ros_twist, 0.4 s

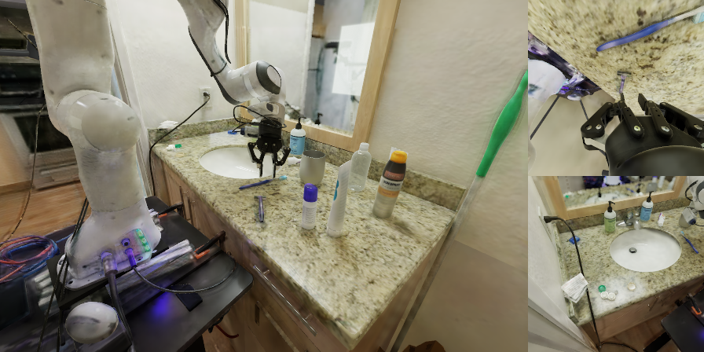R 359 -163 85, -49 -38 -78, 74 -66 -15, 37. Camera -101 -568 383, 66 60 -45, 68 -74 1

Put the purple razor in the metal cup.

twist: {linear: {x: -0.020, y: 0.003, z: -0.015}, angular: {x: -0.03, y: 0.03, z: -0.06}}
gripper: {position: 0.036}
